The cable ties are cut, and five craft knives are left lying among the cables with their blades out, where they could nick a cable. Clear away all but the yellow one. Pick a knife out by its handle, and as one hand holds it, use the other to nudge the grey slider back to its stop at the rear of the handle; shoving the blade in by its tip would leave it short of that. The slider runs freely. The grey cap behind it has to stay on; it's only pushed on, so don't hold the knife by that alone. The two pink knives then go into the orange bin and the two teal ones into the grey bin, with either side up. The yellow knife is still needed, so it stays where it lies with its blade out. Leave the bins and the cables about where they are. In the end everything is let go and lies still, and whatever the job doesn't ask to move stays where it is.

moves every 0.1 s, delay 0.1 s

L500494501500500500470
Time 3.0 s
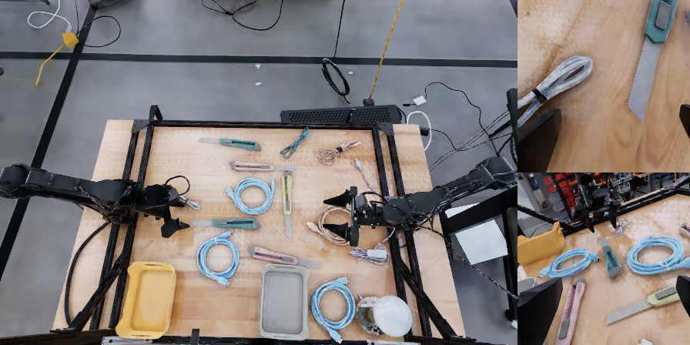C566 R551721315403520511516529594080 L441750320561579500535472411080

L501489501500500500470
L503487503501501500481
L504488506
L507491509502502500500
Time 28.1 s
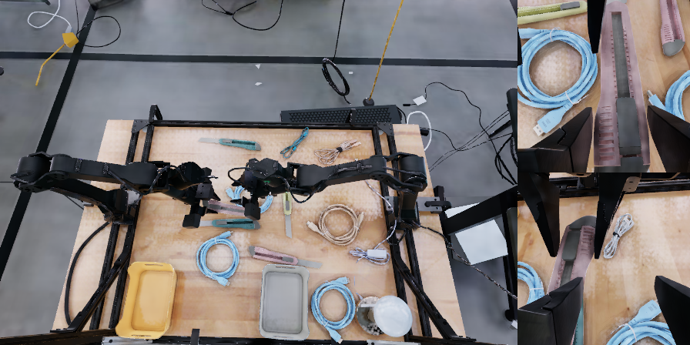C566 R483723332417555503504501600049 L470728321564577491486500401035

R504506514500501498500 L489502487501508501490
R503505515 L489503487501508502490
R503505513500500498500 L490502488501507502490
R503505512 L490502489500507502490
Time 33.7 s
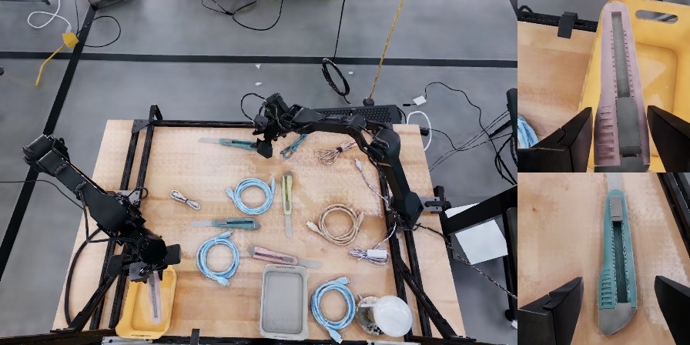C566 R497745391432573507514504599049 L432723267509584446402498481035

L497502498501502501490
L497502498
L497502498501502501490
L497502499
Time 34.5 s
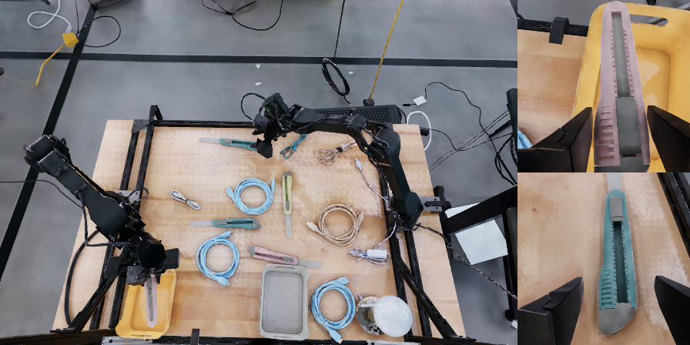C566 R497744391432573507513504599049 L431723265506584446401497485035

L499502501
L499503502
L499502502
L499503501
L499502501
L499502501
L499502501
L499502501
L499502501
L499502501
L499503501
R499503500 L499504495
R497506500 L499506490501501501490
R496506500 L500509489503501501490
R496507500 L501512491505501501490
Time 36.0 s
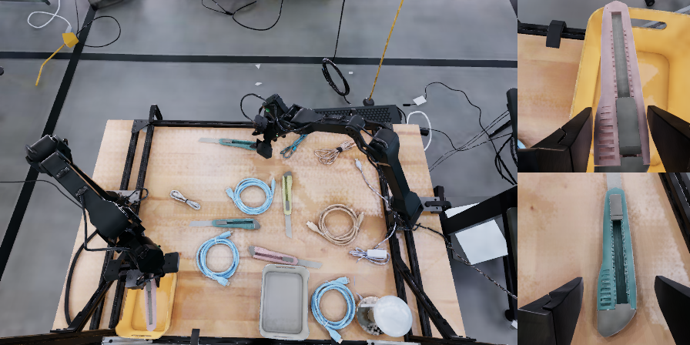C566 R497746392432573507513504599049 L431724262505584446401497486035

R497507500 L500515495507500501490
R496506499 L499516498507500501490
R496507500 L499517501507500502490
R498507501 L499516502506500502490
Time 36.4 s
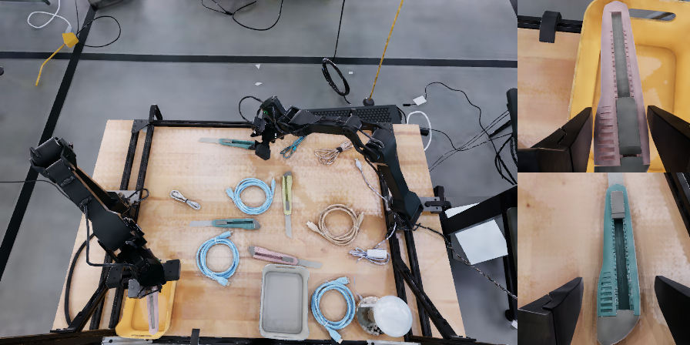C566 R495748392432573507513503599049 L431729260505588453401498487035

R498506500 L498515502505500501490
R498506499 L498515502505500501490
R499506500 L499513502505500501490
R499504500 L499512502504500501490
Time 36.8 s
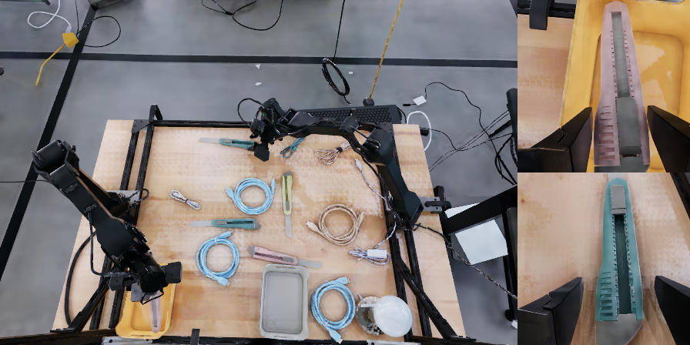C566 R495751392432573507513503599049 L431733260504591458401498487035

R499504500 L499511501504499501490
R498504500 L499510501504500501490
R499503500 L499509502504500501490
R499503500 L499508502
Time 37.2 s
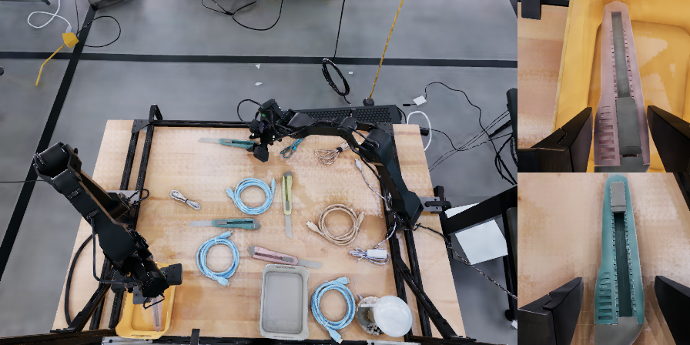C566 R494752392432573507513503599049 L431737260503593462401498487035

R499503500 L498508502503500501490
R499503500 L498508502
R500502500 L499507502
R500501500 L499506502
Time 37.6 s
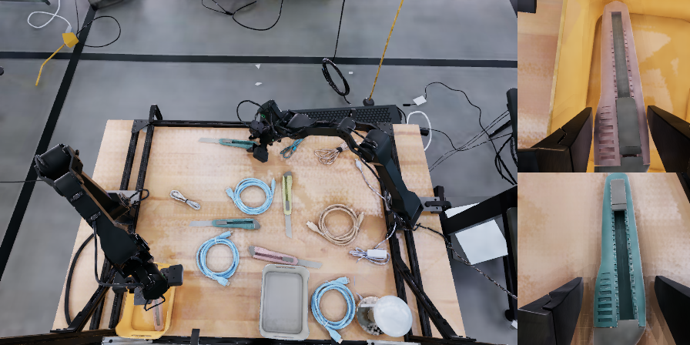C566 R494753392432573507513503599049 L431739261503593464401498487035

L499506501
R500502500 L498506502
R500502500 L498506502
R500502500 L499506502
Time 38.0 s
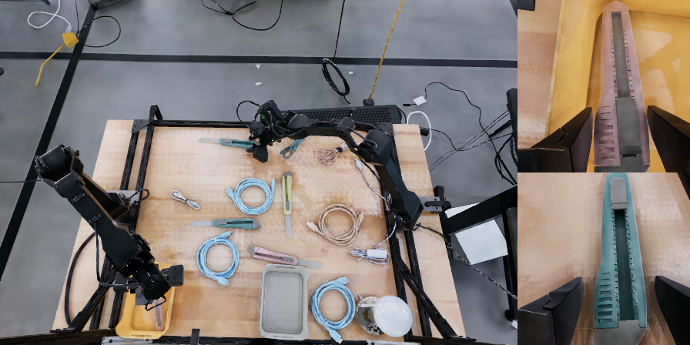C566 R494754392432573507513503599049 L431740261503593464401498487035

L499506502
R500501500 L499506502
R500501500 L499505502
R499501500 L498506502
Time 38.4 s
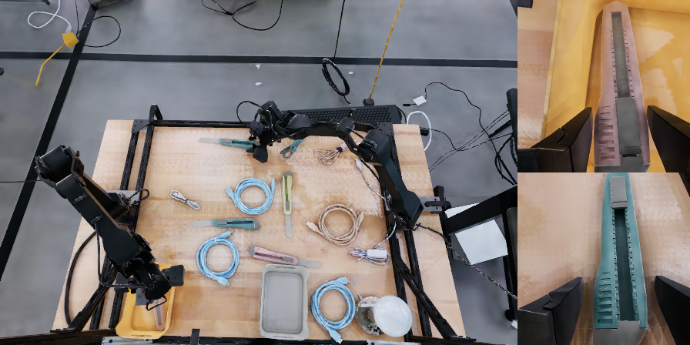C566 R493754392432573507513503599049 L431741261503593464401498487035

R500502499 L498505502
L498506502
L499506502
L499505502
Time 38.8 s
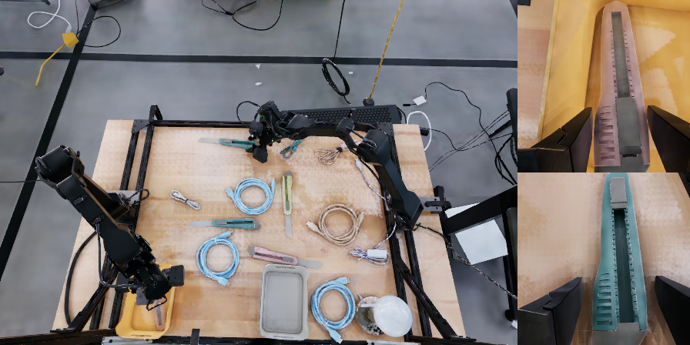C566 R493754392432573507513503599049 L431742261503593464401498487035

L498503502
L498502502
L498503502
L499502502
L499502502
L499503502
L498502502
L499502501
L499503502
L498502502
L498502502
L498502502
L499503502
R500501500500500500460 L499503502502500501514
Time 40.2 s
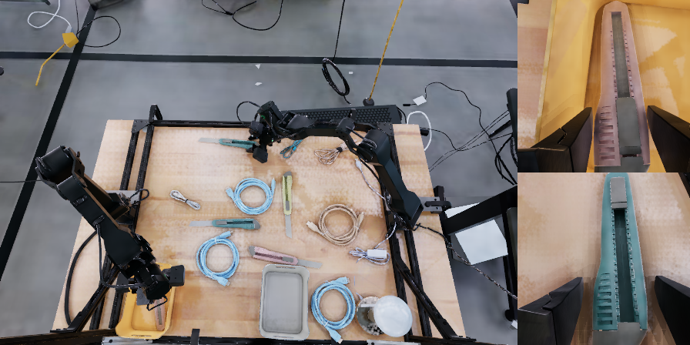C566 R493754392432573507513503599049 L431743261503593465401498487035

R500501500500500500460 L499502502501500501514
R500501500500500500463 L499502502501500501512
R500501500500500500466 L498503502
R500500500500500500466 L498502501
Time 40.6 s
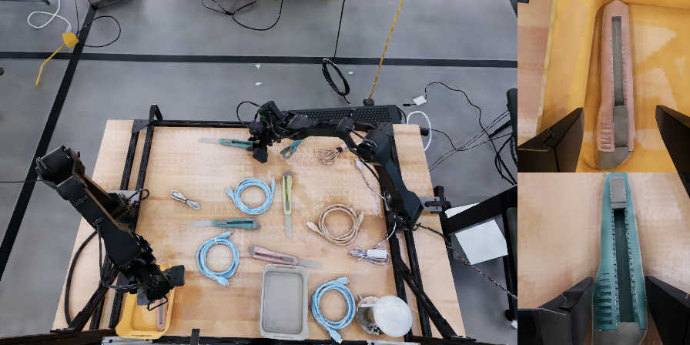C566 R493754392431572507513503599035 L431743261503594465401498487047

R500501500500500500466 L498502501
L499502502
R500495500 L499496502
R500488500 L499490502
R500484499 L499487502
R499483500 L499488502
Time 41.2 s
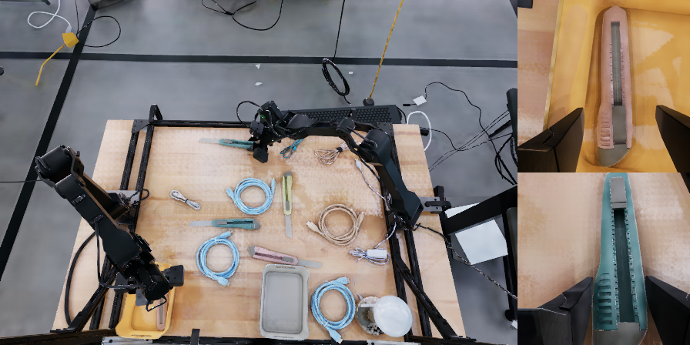C566 R494753391432573506513504599035 L431740261502594465401498487047

R499482500 L499488502
R499482498 L500488502
R500482497 L500488502
R500482496 L501488503
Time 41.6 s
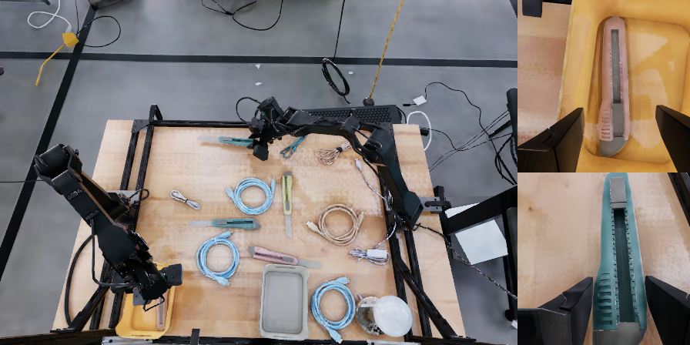C566 R494747390432573506513504599035 L431734261503594465401498486047

R500483495 L502488504
R501485494 L505489504
R500486493 L506490505
R500491496 L504494504
